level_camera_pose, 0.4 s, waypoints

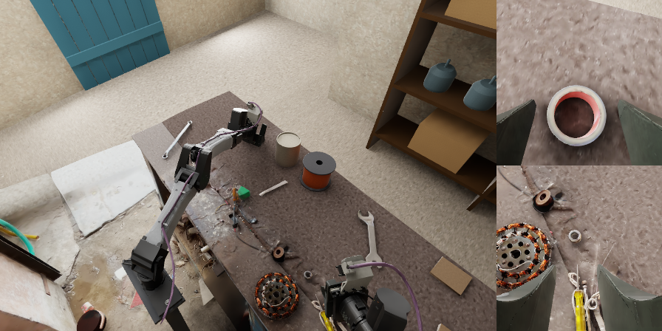R 207 706 266, -19 41 89, 98 0 21, 41. L 34 824 989, 53 43 73, 81 0 -59, 84. Camera 845, 0 72 70, 100 0 0
R552676316481541589598500521041 L509706497553543573581500441084

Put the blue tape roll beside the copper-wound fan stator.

R552676316481541589598500521042 L509706497553543573581500441033
